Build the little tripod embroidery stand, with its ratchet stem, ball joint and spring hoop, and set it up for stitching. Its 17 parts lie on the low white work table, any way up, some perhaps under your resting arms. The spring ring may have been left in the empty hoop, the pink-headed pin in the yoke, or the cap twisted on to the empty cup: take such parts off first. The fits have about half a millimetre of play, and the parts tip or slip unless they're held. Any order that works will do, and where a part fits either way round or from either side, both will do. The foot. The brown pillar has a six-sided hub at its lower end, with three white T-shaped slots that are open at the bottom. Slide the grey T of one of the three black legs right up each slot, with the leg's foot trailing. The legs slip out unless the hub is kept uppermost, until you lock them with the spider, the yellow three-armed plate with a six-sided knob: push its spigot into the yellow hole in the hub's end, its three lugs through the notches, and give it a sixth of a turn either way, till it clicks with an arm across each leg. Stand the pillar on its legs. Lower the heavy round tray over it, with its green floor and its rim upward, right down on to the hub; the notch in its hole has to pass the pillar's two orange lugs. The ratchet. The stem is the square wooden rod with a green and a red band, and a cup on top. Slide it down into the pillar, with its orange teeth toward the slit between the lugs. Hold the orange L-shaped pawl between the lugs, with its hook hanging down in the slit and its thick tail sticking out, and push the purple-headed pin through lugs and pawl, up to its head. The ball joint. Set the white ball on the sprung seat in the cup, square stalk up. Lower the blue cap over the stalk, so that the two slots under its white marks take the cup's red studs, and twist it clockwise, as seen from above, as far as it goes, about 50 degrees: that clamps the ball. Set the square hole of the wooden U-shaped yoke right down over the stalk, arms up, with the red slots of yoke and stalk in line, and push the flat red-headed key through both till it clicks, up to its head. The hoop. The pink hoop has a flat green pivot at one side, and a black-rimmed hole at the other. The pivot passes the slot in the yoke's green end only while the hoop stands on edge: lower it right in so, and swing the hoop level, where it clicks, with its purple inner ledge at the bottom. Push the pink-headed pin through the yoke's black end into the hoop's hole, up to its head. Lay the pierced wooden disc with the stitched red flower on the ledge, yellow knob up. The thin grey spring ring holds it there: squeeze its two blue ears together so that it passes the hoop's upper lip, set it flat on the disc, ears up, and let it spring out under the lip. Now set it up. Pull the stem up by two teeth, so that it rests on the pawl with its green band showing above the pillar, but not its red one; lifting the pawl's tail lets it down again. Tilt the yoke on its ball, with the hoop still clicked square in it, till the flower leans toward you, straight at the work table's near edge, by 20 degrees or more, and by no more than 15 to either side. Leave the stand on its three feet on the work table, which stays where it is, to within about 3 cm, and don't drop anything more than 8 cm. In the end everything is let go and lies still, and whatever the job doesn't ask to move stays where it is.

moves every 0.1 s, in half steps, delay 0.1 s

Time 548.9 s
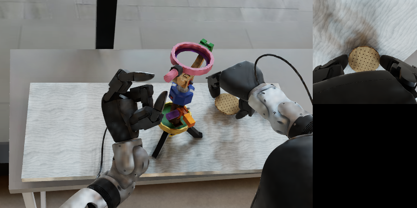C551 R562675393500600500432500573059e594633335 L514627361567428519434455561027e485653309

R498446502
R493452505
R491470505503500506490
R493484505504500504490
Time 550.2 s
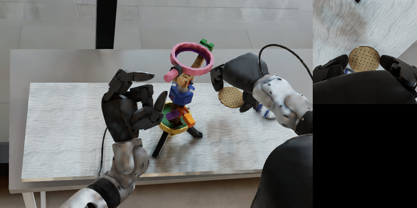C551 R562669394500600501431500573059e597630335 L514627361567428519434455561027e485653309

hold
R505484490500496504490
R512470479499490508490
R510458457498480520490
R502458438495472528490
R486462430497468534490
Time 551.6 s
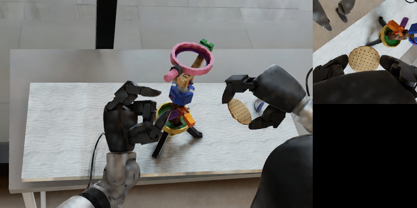C551 R557650368449586494421457544059e615628321 L518634355580440508453447571027e480652305

R467462449502482544490 L519532470484520523500
R466462451502484544490 L521528472482518522500
R468462453502486544490 L525524472482516522500
R470464455502486544490 L532510479487512515500
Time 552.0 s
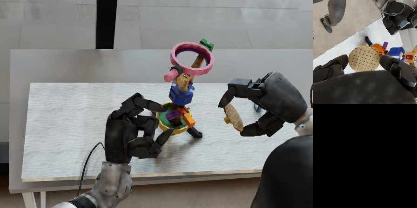C551 R552643360430570490431436535059e616630318 L521638350588453505468449580027e476649303

R468464457502486544490 L539498488491506509500
R467466461504488545490 L529496495496502504500
R467468465504490545490 L514498499
R465476469504492543490 L504498500
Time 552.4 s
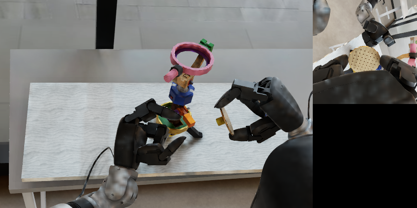C551 R546637353414548486450419529059e615635318 L525639348590457504473451583028e475648302

R466484475503494536490
R472490479503496528490
R477498486502496520490
R481504490501498514490
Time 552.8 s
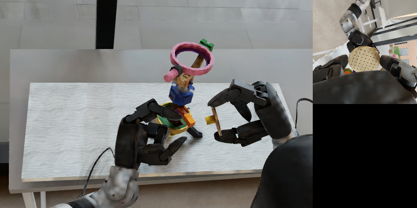C551 R540633350406531484466409525059e611641319 L526639348590457505472451583028e475648302

R483508492499498510490
R483510490499498508490
R483510492499498508490
R483510492499498508490
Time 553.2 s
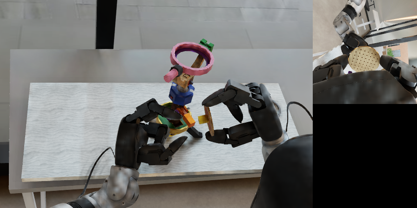C551 R537633350404524484472407524059e608644320 L526638349590456504472451583028e475648302

R485510493497498508490
R491508491
R497508492e500498502
R499510494e502496500
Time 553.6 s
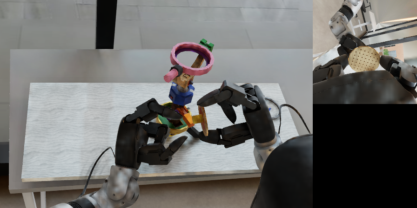C551 R535633350403521484476406524059e606645321 L526638349590456504472451583028e475648302

R499508494
R499506494
R499506494
R499506494
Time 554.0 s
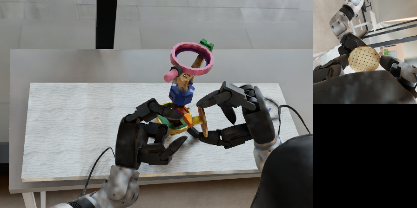C551 R535633349404522484475406524059e606645321 L526638349590456504472451583028e475648302

R499504494
R498502496
hold
hold
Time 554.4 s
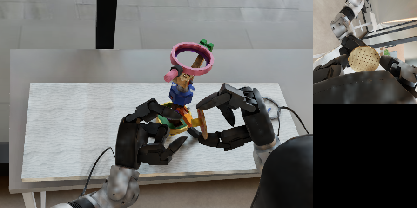C551 R535634349404521483475406524059e606645321 L526638349590456504472451583028e475648302

hold
L508496501
L516492503504500502500
L520490502
L512494501
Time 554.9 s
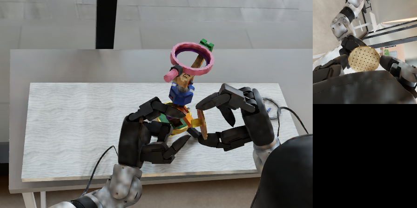C551 R535634349404521483475406524059e606645321 L528637349590457504473450582028e476648303

L510496501502502500500
L512494501
L512496503502502502500
L510498503
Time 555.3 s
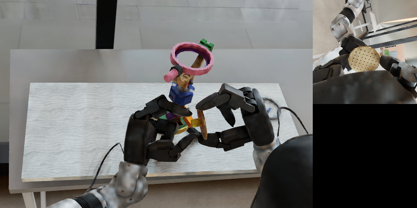C551 R535634349404521483475406524059e606645321 L530636349590457502474449582028e476649304

L510496501
L508496501502500500500
L506496501
hold
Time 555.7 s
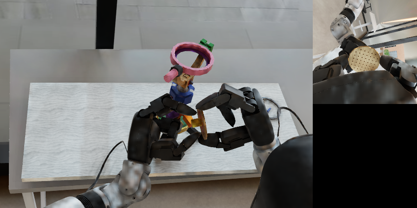C551 R535634349404521483475406524059e606645321 L531635349590457502474448582028e477649305

hold
L500500502500500502471
L500500502500500500471
L500500500500500500482
